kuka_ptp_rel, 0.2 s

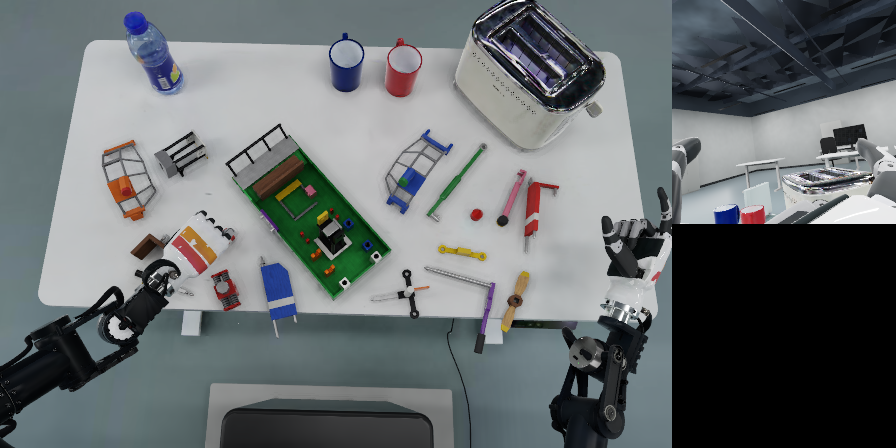R joints 1 -13 102 78 -39 -4 12, 463 -467 256, 78 35 52, 48 -86 -15, 105, tips -6 68 201, -8 195 210, -16 119 145, -37 123 145, -55 128 144. L joints -42 51 -7 -92 140 15 18, 425 232 63, 37 5 -93, 72 -64 25, 32, tips -16 118 185, -11 178 186, 1 134 131, 21 141 129, 39 150 128. Camera 182 -12 1023, 29 1 -96, 4 -100 0

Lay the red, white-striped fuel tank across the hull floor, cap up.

R: GRIP(104.4)
L: PTP_REL {A1 -1.40, A2 -1.58, A3 3.23, A4 2.75, A5 -0.66, A6 2.09, A7 0.69}
L: GRIP(30.5)
